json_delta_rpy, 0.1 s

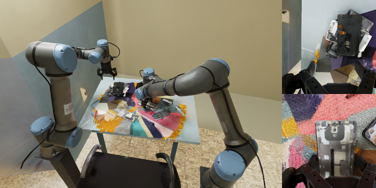R 504 -8 4, 0 0 -100, 93 -36 0, 87. L 577 331 138, 0 0 -100, 23 -97 0, 87. Camera -461 -185 971, 73 18 -66, 23 -97 0

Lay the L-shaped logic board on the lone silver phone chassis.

{"right": {"position": {"x": 0.3, "y": -2.8, "z": 8.3}, "grip": 1.00}, "left": {"grip": 1.00}}
